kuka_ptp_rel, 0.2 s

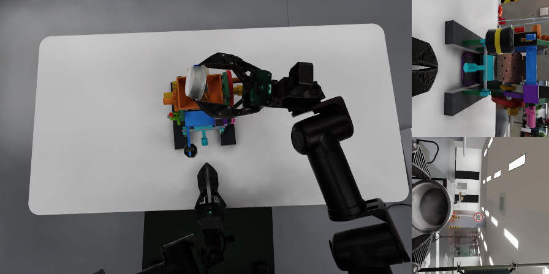R joints -28 -21 24 -81 -38 -2 66, 497 16 309, 9 97 21, 100 -9 2, 78. L joints -1 20 -72 -94 18 -11 72, 334 -4 26, 96 5 -29, 6 -100 0, 0. Camera 284 -8 867, 17 1 -99, -3 -100 -1

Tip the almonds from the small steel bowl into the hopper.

R: PTP_REL {A1 0.24, A2 3.36, A3 -1.10, A4 5.75, A5 -2.01, A6 -5.13, A7 4.03}
R: GRIP(63.9)
L: GRIP(0.4)
